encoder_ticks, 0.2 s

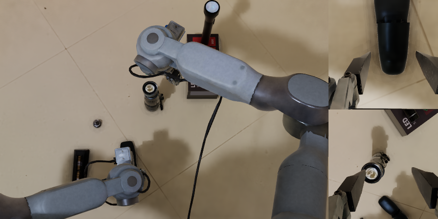R joints 5 68 -56 75 153 5 80, 537 -79 256, 10 -7 -99, -64 -77 -1, 63. L joints 31 -59 60 -94 -110 7 -65, 286 65 52, 17 1 -99, 4 -100 -1, 59. Camera 97 -21 1460, 27 -3 -96, -12 -99 0
2102,2818,1413,2907,3787,2104,2958,63,2400,1374,2733,982,798,2125,1305,59

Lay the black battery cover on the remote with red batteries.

2102,2818,1413,2907,3787,2104,2958,64,2382,1427,2720,896,776,2134,1270,60
